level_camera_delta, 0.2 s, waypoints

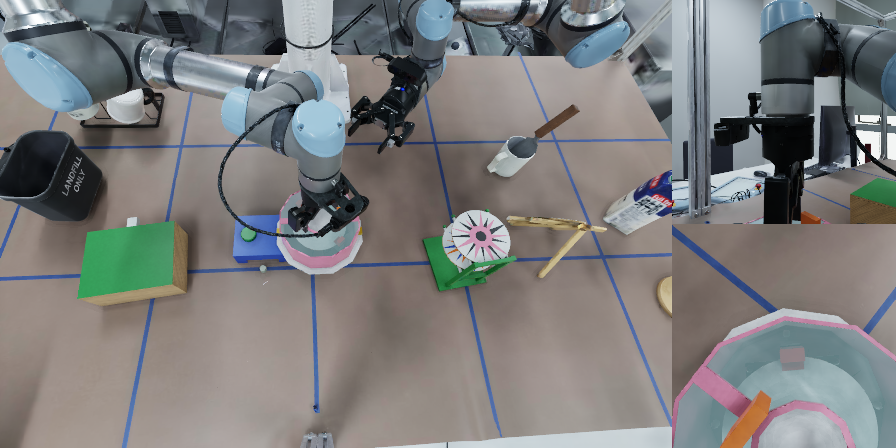R -9 672 322, -1 100 0, -75 0 -66, 87. L 89 573 465, -58 0 -81, -81 0 58, 76. Camera 823, 4 91 42, 100 -4 0

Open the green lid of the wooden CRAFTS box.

R502477501500495500501 L500500500500500500501
